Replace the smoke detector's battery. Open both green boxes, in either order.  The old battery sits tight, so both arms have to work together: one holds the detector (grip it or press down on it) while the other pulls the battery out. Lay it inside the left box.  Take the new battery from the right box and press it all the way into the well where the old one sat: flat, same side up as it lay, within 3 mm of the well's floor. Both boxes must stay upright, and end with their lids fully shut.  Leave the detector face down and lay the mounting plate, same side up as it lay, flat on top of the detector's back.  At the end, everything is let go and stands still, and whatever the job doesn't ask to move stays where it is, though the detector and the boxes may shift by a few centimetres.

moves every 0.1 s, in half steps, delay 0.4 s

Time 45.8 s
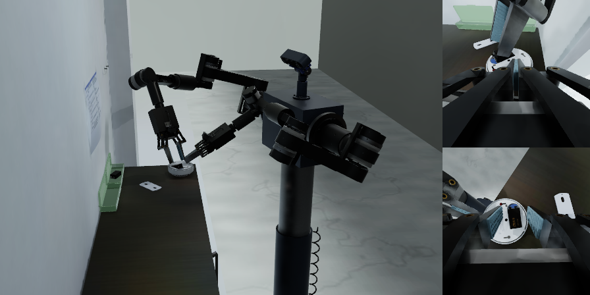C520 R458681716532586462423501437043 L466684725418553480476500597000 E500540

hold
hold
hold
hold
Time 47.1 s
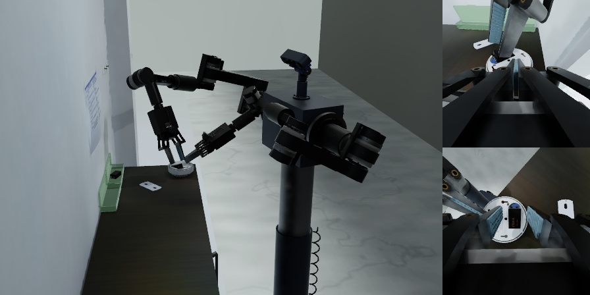C520 R459683715534588467431499428043 L466684725418553480476500597000 E500540

R500500500500500500486
R500500500500500500486
R500502500500500500486
R500502500500500500493
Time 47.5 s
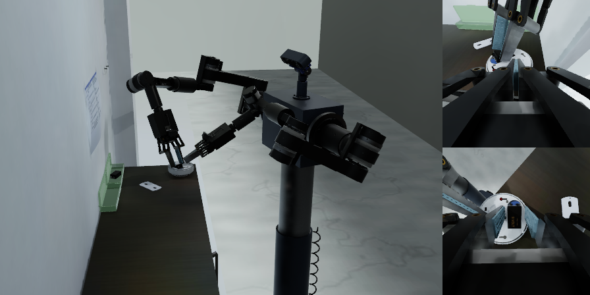C520 R459685715534588467431499428033 L466684725418553480476500597000 E500540

R498500499500500500493
R500490500500500500493
R502480501
R500470500
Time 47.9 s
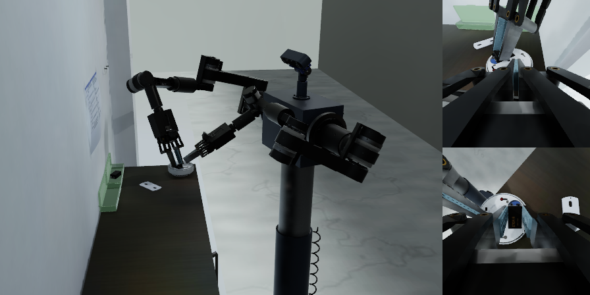C520 R459685715534588467431500428025 L466684725418553479476500597000 E500540

R500466500
R501454498499516506490
R498442499498530514490
R495462502498518510490
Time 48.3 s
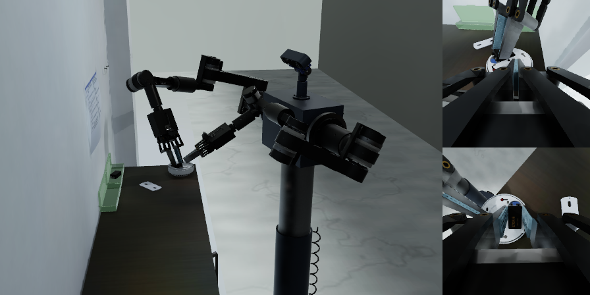C520 R459682716534588467431500428025 L466684725418553480476500597000 E500540

R497490503
hold
hold
hold
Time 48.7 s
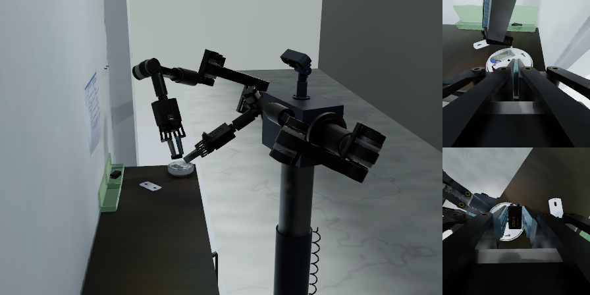C520 R459673715525589463422496437025 L466684725418553480476500597000 E500540

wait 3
L502492501
L502478501
L509460480500500500517
L514448458500500500517
L509464460503498499540
L505484469503498497536
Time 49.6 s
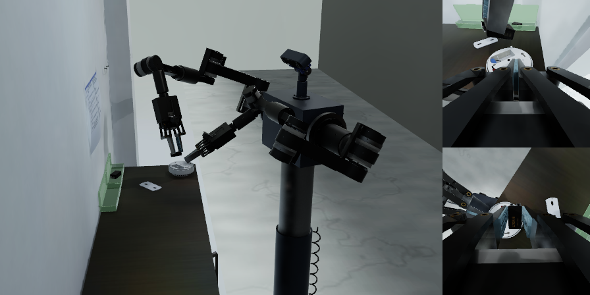C520 R459672715524589462422495438025 L467684726419555480476501597000 E500540

L503492473503498497526
L503490473505498498509
L505492474505498498500
L503492473503498497500
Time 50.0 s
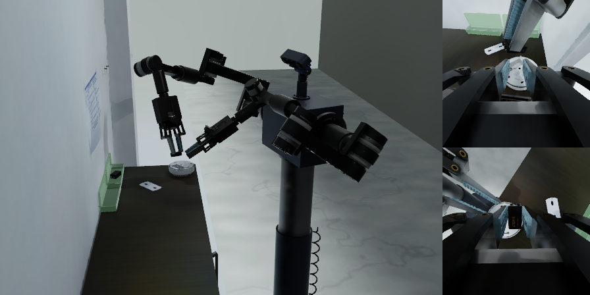C520 R459672715524589462422495438025 L469676719419556480476500597040 E500540

L503492473504498495500
L503494479
L500496480506498496500
L500496476507496494500
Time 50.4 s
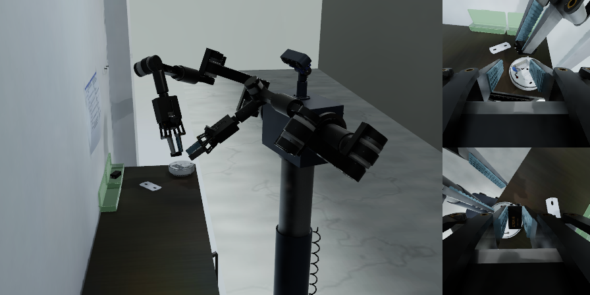C520 R459672715524589462422495438025 L470674713421558481474497597047 E500540

L500496471507496494500
L500498471509498495500
L500498471509496495500
L497498472507496494500
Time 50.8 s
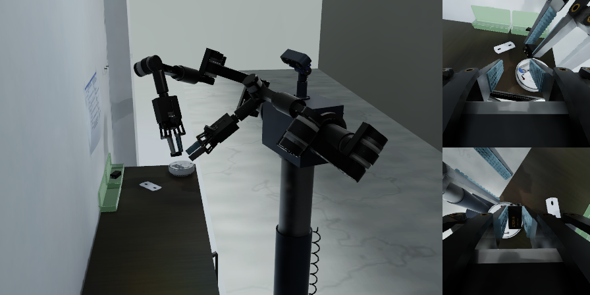C520 R459672715524589462422495438025 L470673708423561482472494596047 E500540

L499498478507498494500
L499498478507496494500
L499498473507496494500
L499498473507498494500
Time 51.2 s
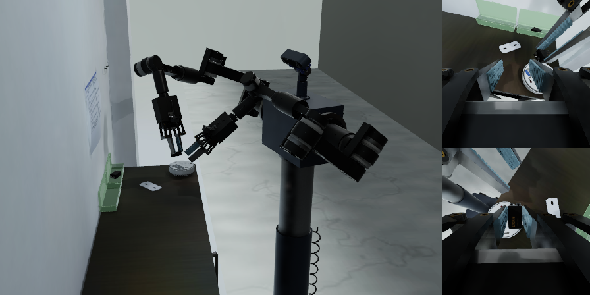C520 R459672715524589462422495438025 L470672702426565483470489595047 E500540

L500498471509496495500
L500498471509496495500
L499498473507496494500
L499498478507496494500
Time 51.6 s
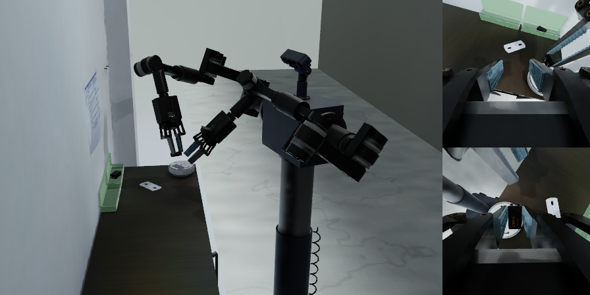C520 R459672715524589462422495438025 L470672698429569485467486593047 E500540

L499498478507498494500
L501498474507498494500
L500498471509496495500
L499498473509496495500
